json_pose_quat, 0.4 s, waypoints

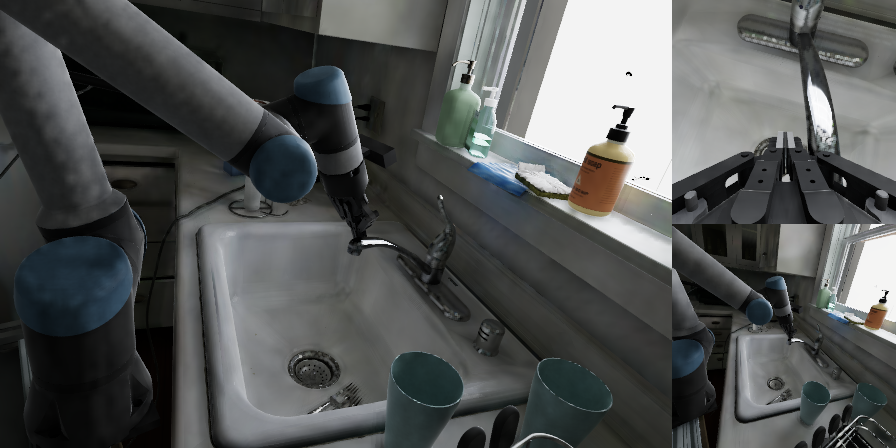R 452 15 154, 43 -2 -90, -3 -100 1, 1. Camera -38 -497 490, 59 69 -42, 80 -59 14
{"arm": {"position": [0.452, 0.015, 0.154], "rotation": [0.006, 0.975, -0.013, 0.220], "gripper": 0.001}}

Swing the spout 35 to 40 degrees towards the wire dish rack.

{"arm": {"position": [0.449, 0.017, 0.171], "rotation": [0.001, 0.976, -0.006, 0.216], "gripper": 0.041}}
